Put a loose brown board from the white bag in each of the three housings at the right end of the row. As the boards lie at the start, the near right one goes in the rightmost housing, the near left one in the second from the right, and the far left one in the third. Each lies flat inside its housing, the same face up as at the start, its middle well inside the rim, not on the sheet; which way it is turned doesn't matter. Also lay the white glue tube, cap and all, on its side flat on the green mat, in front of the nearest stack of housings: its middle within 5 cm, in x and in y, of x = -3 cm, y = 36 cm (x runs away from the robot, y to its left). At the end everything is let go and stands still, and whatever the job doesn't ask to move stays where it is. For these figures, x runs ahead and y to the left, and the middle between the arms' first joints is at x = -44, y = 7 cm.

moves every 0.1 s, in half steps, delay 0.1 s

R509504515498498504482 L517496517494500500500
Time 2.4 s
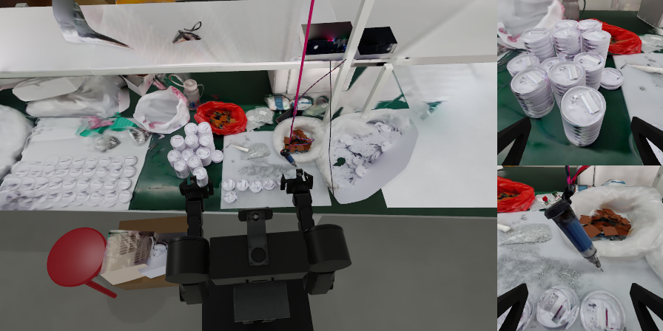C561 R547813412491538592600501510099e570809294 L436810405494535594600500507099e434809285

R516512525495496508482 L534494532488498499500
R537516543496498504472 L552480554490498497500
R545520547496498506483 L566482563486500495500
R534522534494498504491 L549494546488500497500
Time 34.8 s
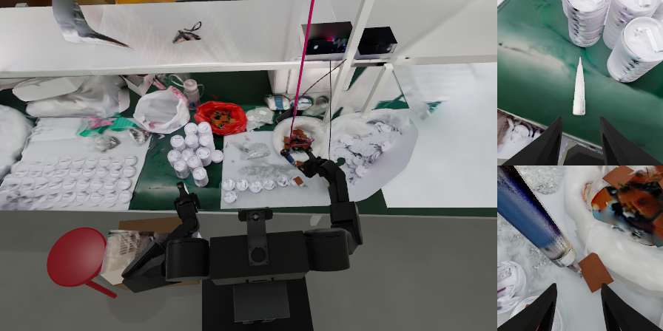C561 R560828430450573546574510566043e600790333 L424818384478574564594499534037e389785299

R521504520501488488500
R519502519503490490500
R517508517503486486500
R517508519501488486500
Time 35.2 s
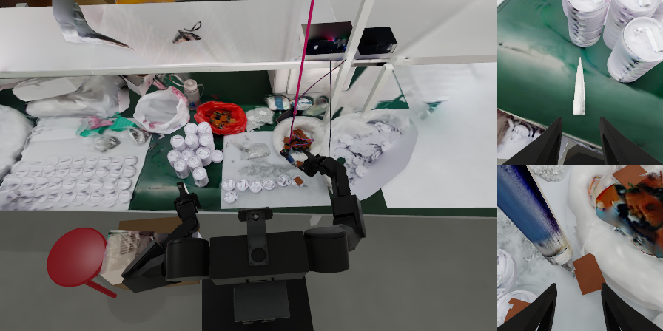C561 R561830432450576542567503574043e602786338 L424818384478574564594499534037e389785299

R517498519503494492500
R517496513
R520500507
R517498509
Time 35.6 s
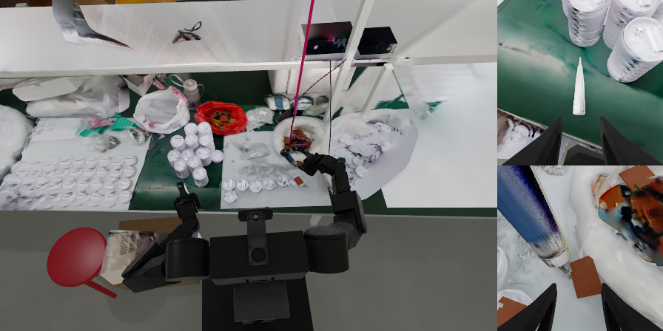C561 R561830433451577541563499578043e602784341 L424818384478574564594499534037e389785299

R515498509
R515496509
R514494507
R508496505
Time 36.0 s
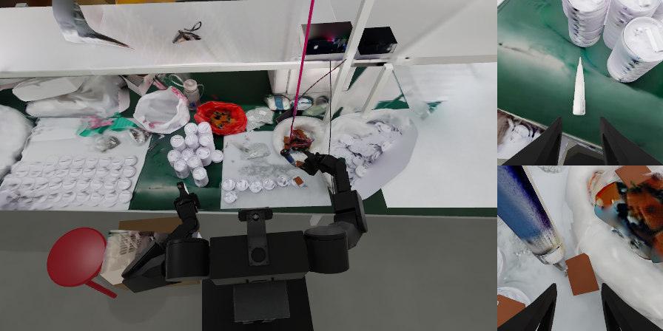C561 R562830434452577541564499577043e603783341 L424818384478574564594499534037e389785299

hold
hold
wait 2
R496502504498502502500
R493504508
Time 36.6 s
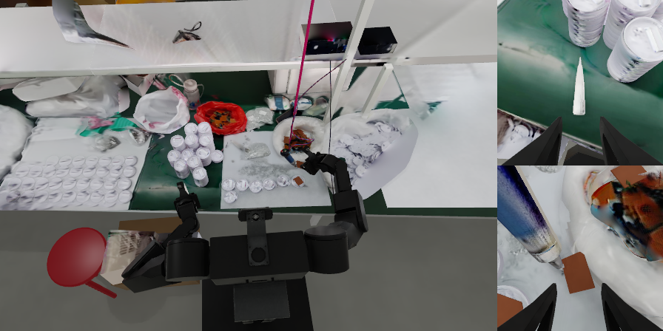C561 R563830434452578541564499577043e603783342 L424818384478574564594499534037e389785299

R489512507
R488522503
R488528497
R484526495
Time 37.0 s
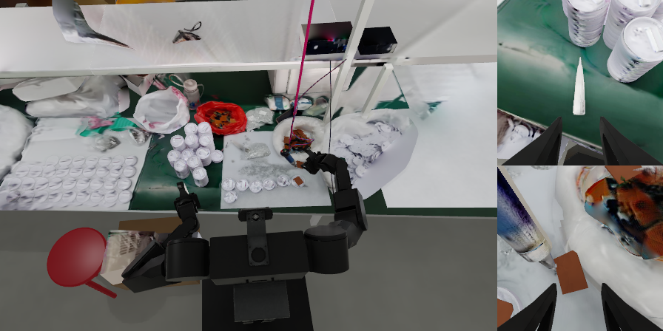C561 R565832435453578542565499576043e603782343 L424818384478574564594499534037e389785299

R481516491
R475510486
R475510484498504502500
R475508482496512500500
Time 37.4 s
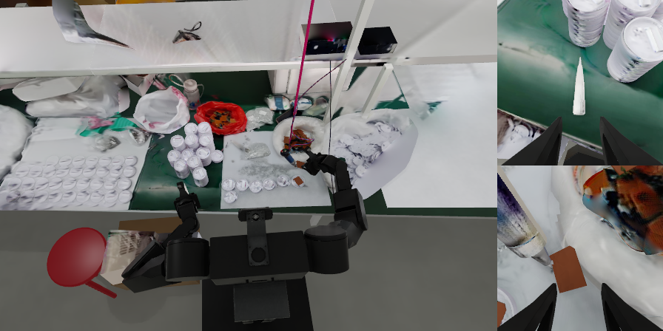C561 R566834435455578542566498575043e603783342 L424818384478574564594499534037e389785299

R470512478494516500500
R466508477494516500500
R465502481496518500500
R467500484496518500500
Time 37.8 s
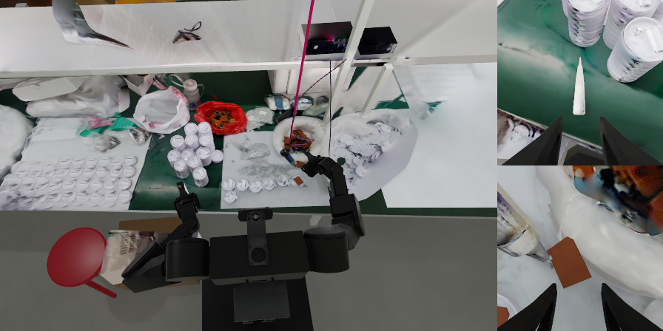C561 R566836433465583543577499564043e600787338 L424818384478574564594499534037e389785299

R467502482494518500500
R467502484494518500500
R469500484496516500500
R469500486496516500500
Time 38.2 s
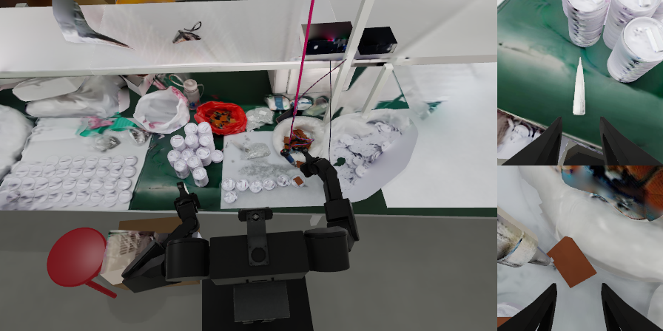C561 R565836432475586544586499551043e596792335 L424818384478574564594499534037e389785299

R473502486496512502500
R471502486498506504500
R479502488
R481504489
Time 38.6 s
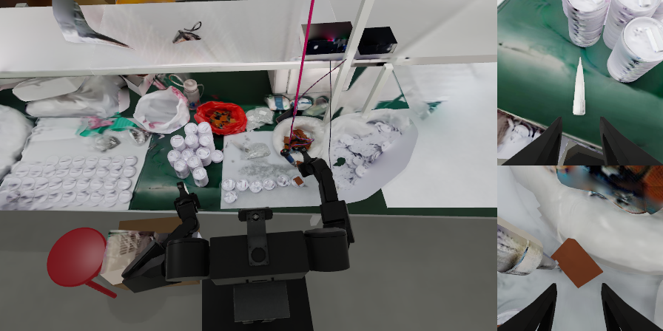C561 R563836431480588543590499544043e593794334 L424818384478574564594499534037e389785299

R481504489
R481504489
R481504489
R485506491
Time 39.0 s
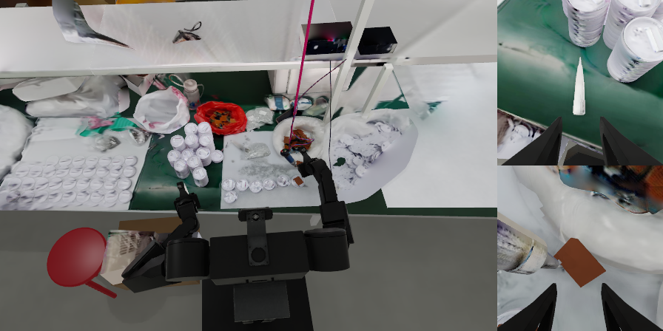C561 R562836430479588543590500544043e592794334 L424818384478574564594499534037e389785299

R494502498
hold
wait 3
R498490500
R498480500
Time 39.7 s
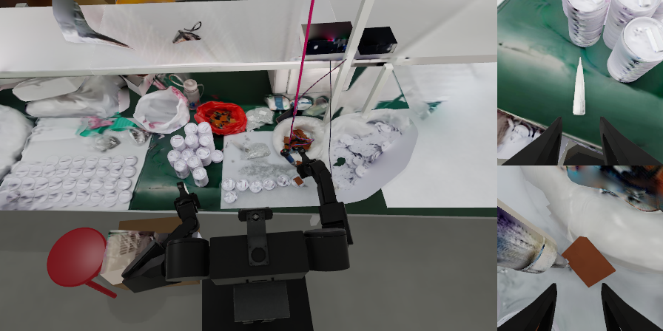C561 R561836429479588543590500544043e591795333 L424818384478574564594499534037e389785299

R497476508512500507477
R499480514523500512477
R501494514512502507474
R503504518500502500488
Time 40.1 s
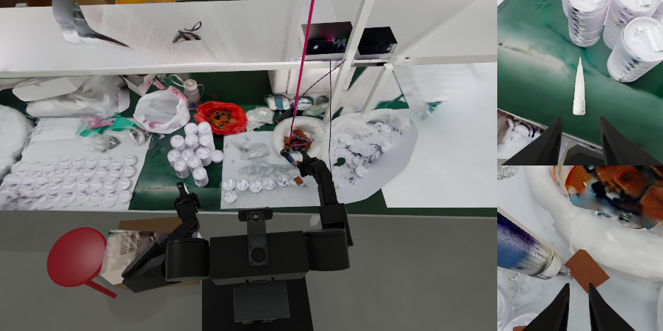C561 R560832432475582551590500544015e592796332 L424818384478574564594499534037e389785299

R500510524
R498518522498500500505
R497522512496500500505
R498524506496500500505
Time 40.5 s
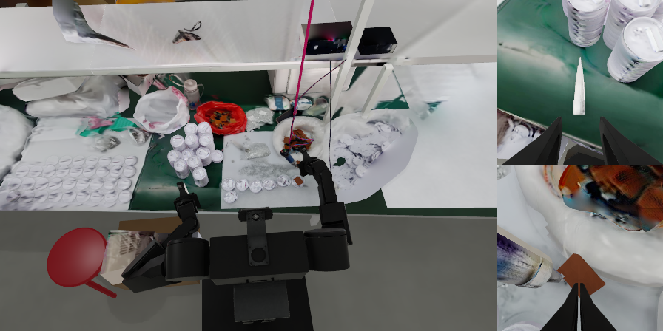C561 R561834434476582551590500543002e591795333 L424818384478574564594499534037e389785299

R507516509
R517512509
R528510508
R536510507
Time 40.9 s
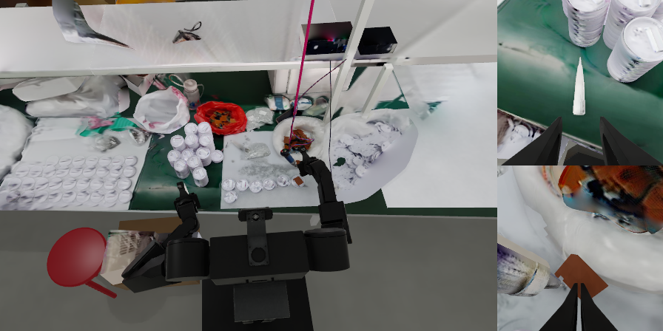C561 R560835435474582551590501544003e591795334 L424818384478574564594499534037e389785299

R544512503
R550514502496504498500
R551514494496504496500
R551516486494504496500
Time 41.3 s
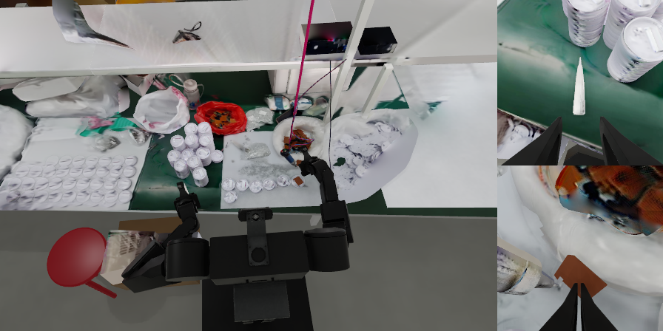C561 R562835435473581552589501546003e592794334 L424818384478574564594499534037e389785299

R543514481496504498500
R532516474
R518516469
R508510469
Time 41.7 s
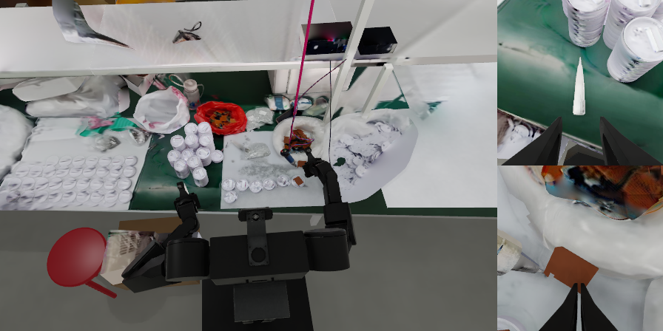C561 R566837433474581552590501544003e594794332 L424818384478574564594499534037e389785299

R506506472
R502504476
R503486484
R505468490
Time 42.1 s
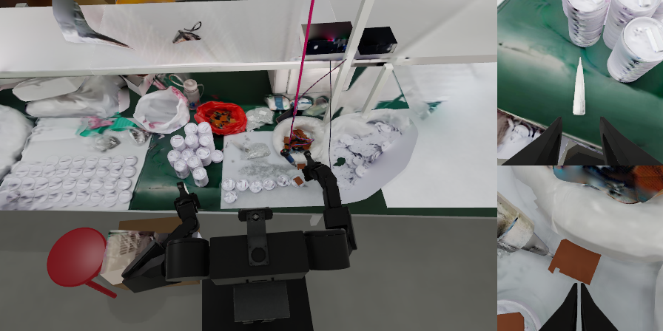C561 R566837428475582551590501544003e595795328 L424818384478574564594499534037e389785299

R506468504498486496513
R505480510494470494513
R519490517493468489521
R528492526493472489515
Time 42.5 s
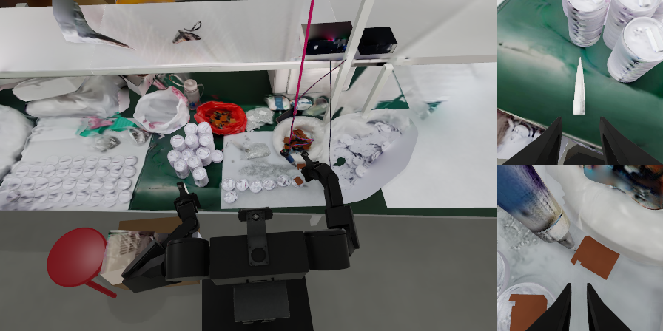C561 R563834426468584544582501557018e597793330 L424818384478574564594499534037e389785299

R523500518489472489522
R523506514487472489515
R523504516491470489515
R529502516491472487508
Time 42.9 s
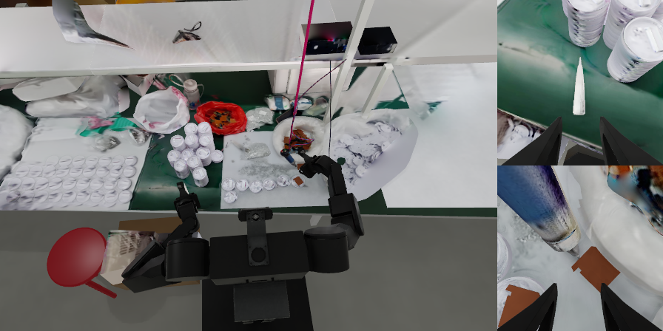C561 R562833428463588529562501578045e600785342 L424818384478574564594499534037e389785299

R531504514491472485500
R529502516491472485500
R529500512495488490500
R529498510496502496500
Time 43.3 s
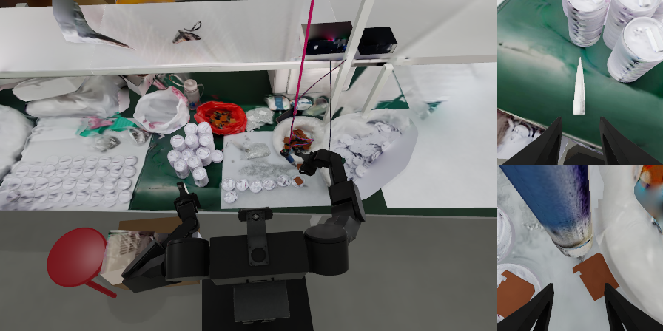C561 R562833430465592519546500589049e601778350 L424818384478574564594499534037e389785299

R526502502
R526504502
R524502500
R524500502
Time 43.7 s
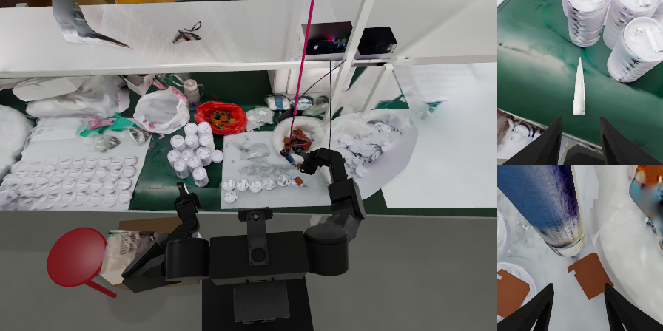C561 R563834430465592518546500589049e601777352 L424818384478574564594499534037e389785299

R520498503
R512496503
R502494504
R500496504
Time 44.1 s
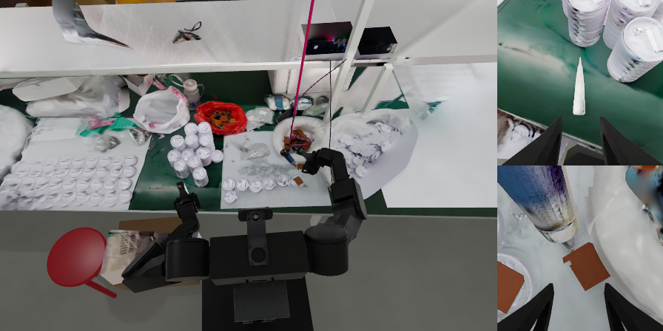C561 R565834430466593517547501588049e601776352 L424818384478574564594499534037e389785299

hold
hold
hold
hold
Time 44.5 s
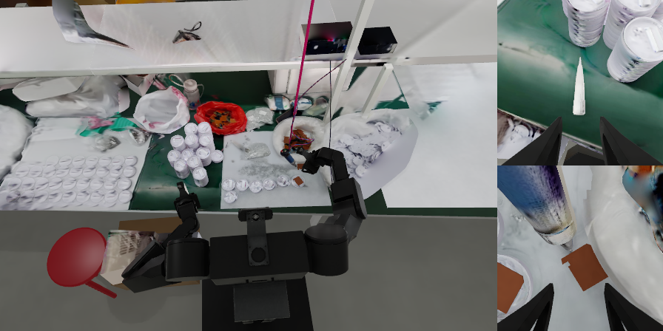C561 R565833431466592518547500588049e601777351 L424818384478574564594499534037e389785299

R500500498504514502492
R498496498506530506492
R489498489507532511486
R485506483507530511491
R477498490509528513487
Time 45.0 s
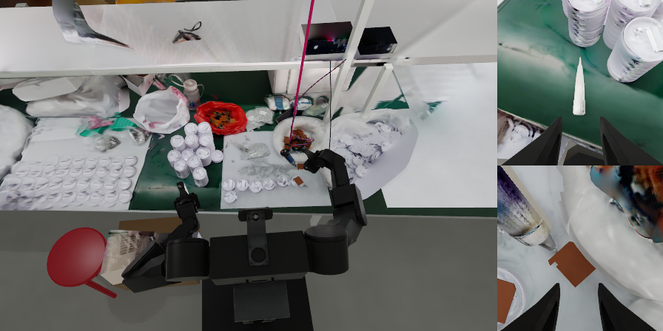C561 R568833432469591528566499575034e602781346 L424818384478574564594499534037e389785299

R466492496511528513492
R460496499511528513490
R462500495511528511495
R468502496511530509500
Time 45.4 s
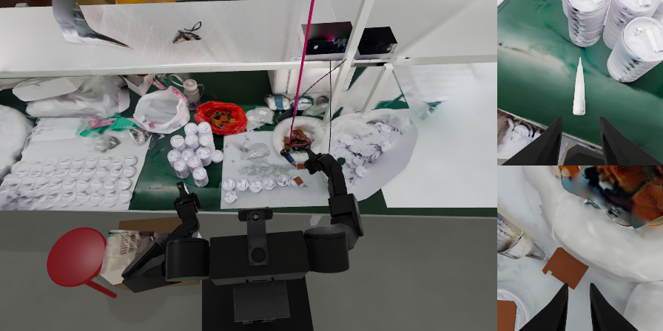C561 R568832433474587543584499554018e598789337 L424818384478574564594499534037e389785299

R468500498511530509500
R466500502511530511500
R468500504513530509500
R470510498508516507500
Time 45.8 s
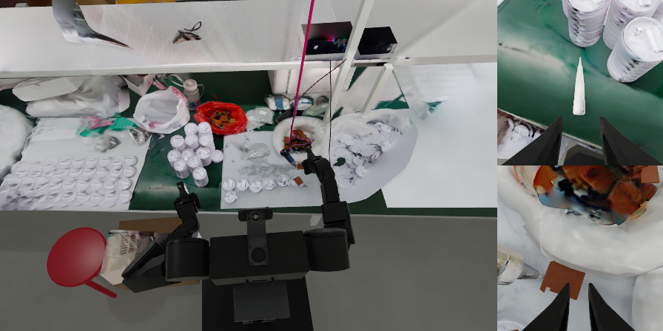C561 R567832435482582554594498534018e593794333 L424818384478574564594499534037e389785299

R470520494502500506500
R482528495
R486540493
R495534484
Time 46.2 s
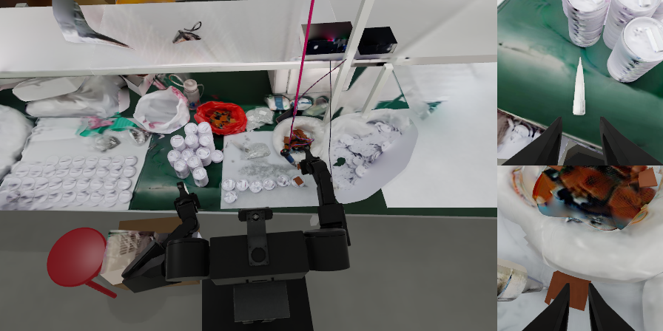C561 R565834436482580558595499531018e590797332 L424818384478574564594499534037e389785299

R498524476
R504516472
R510516469
R517514465
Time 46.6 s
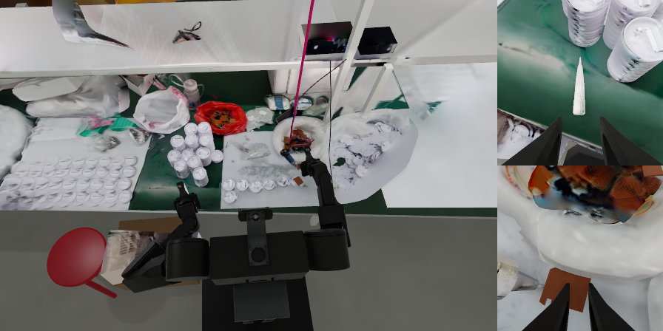C561 R565836435481580558595500531018e590797331 L424818384478574564594499534037e389785299

R521514463
R521514465
R519516465
R512498473
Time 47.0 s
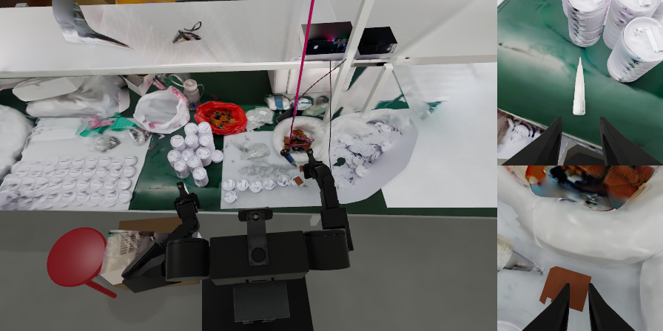C561 R568836432481579558595500531018e592797327 L424818384478574564594499534037e389785299

R508480476
R497480490498512500526
R492482501500522498526
R476492500500516502515
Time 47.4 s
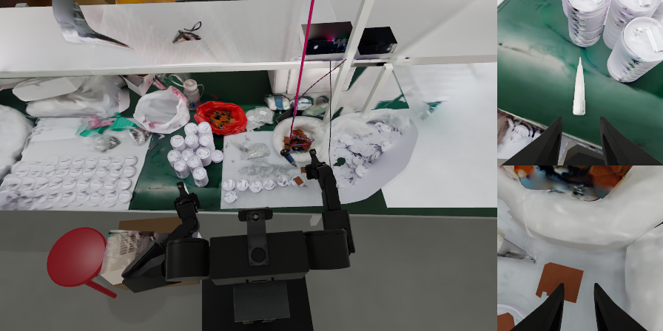C561 R572834430487582556597498524035e592797325 L424818384478574564594499534037e389785299

R458494503498516506512
R470494506496524502511
R468492506500516504506
R469484510504504506500
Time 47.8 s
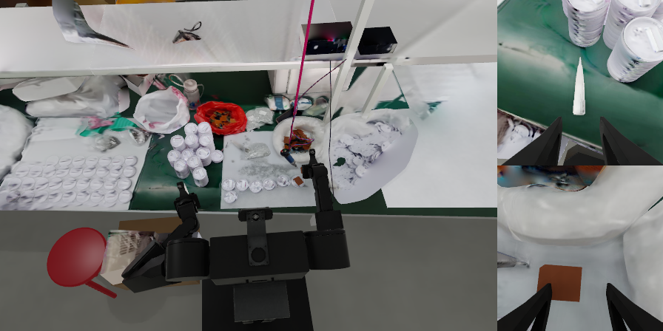C561 R570836429496585553600498510053e586800326 L424818384478574564594499534037e389785299

R483484507
R490486505
R488488503
R490488505
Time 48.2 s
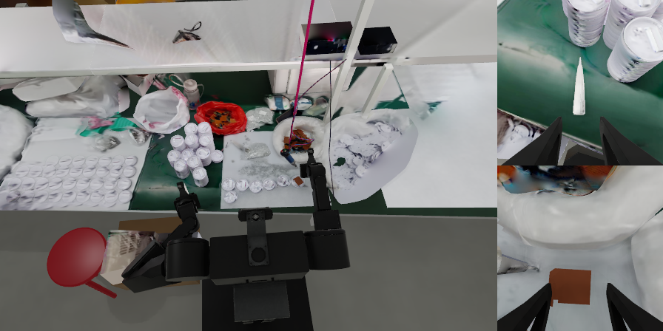C561 R569835430496584553600499509053e584801327 L424818384478574564594499534037e389785299

R488492503
R490496501
R496496502
hold
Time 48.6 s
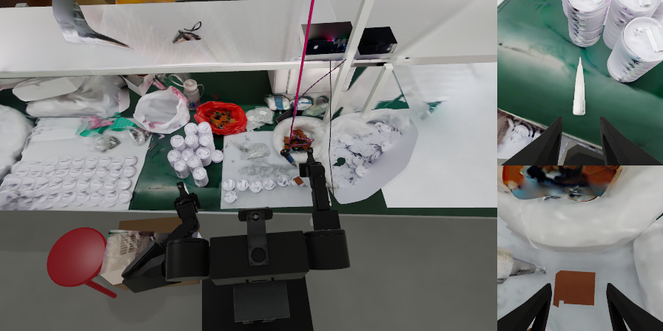C561 R567834430495584554600500509053e583801327 L424818384478574564594499534037e389785299

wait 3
R494500504502506500500
R490500505502514500500
R484504503500508502500
R488506501
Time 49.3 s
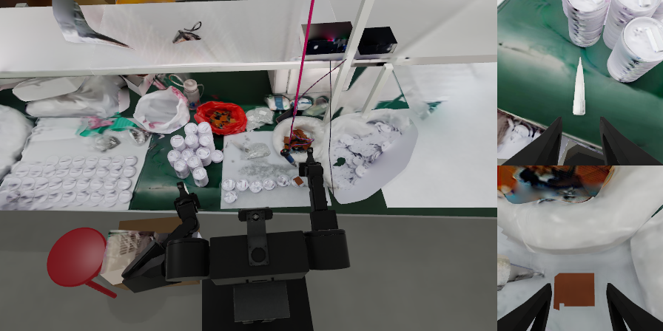C561 R567834430499584555600500503053e581802327 L424818384478574564594499534037e389785299

R504512500
R504518498
R504524496
R504526494
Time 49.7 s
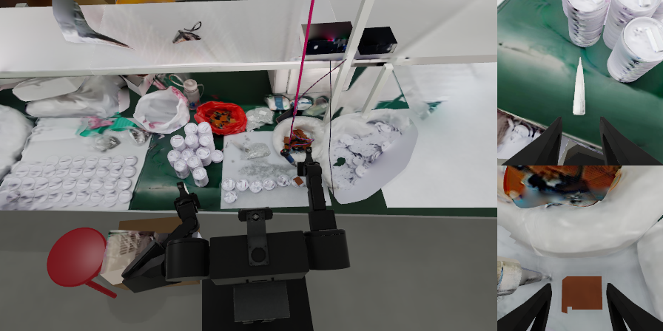C561 R565834431498583556600501502053e580802327 L424818384478574564594499534037e389785299

R505528492
R503530492
R503528492494500498482
R503524490494500498482
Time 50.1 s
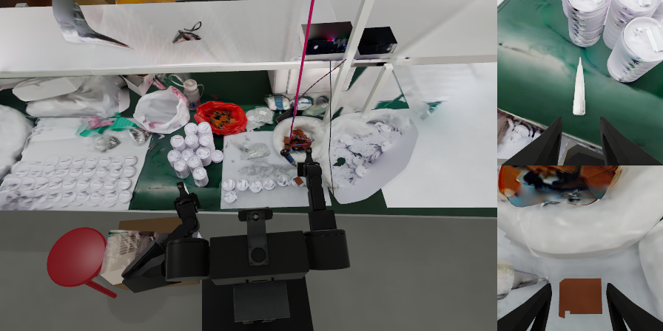C561 R566835431499583556600500502049e580802327 L424818384478574564594499534037e389785299

R501518492496500500490
R501518492
R501518492
R501518492
R501516492
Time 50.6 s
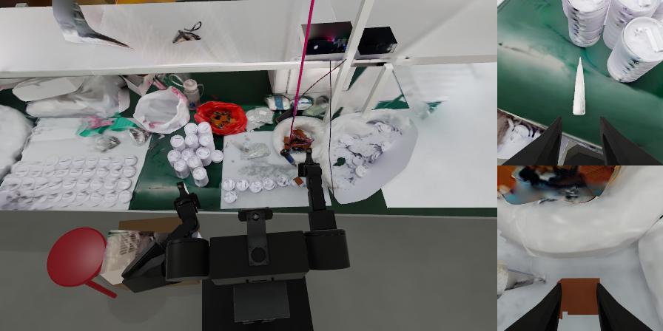C561 R566836431499583556600500502034e580802327 L424818384478574564594499534037e389785299

R501516492
R500512494
R500508496
R500508498
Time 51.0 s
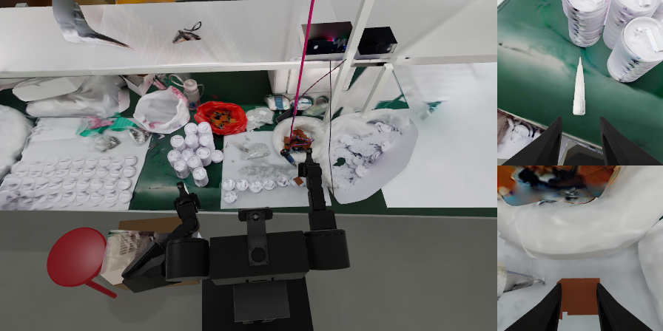C561 R566836432499582557600500502034e580802327 L424818384478574564594499534037e389785299

R500506498
R500506496
R500506496
R500506496
R500506496
R500494496
R500480496
R500478498510500501517
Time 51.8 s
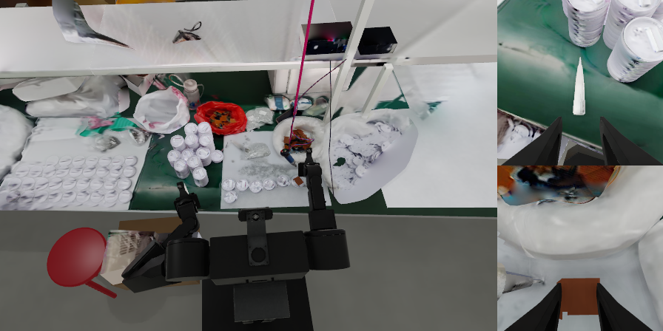C561 R566836431499584554600500502034e580802327 L424818384478574564594499534037e389785299

R500476502524500500517
R500482496524500500510
R498484496524498502500
R498486502518498501500
